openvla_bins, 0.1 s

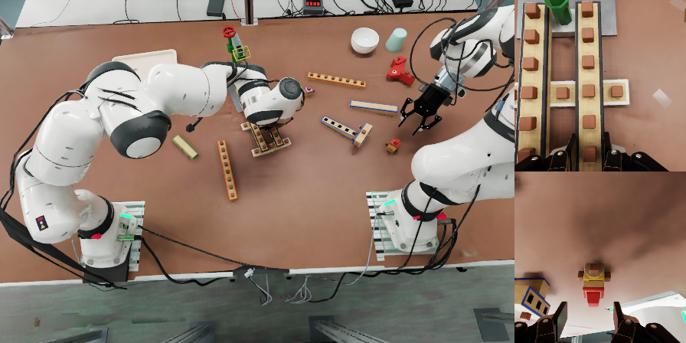R 566 -161 1085, -46 77 45, 75 60 -26, 54. L 62 -175 1159, -8 16 98, 94 -32 13, 32. Camera 1030, -1 -39 -92

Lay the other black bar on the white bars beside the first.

128 128 128 128 128 128 153 128 127 125 128 128 128 13
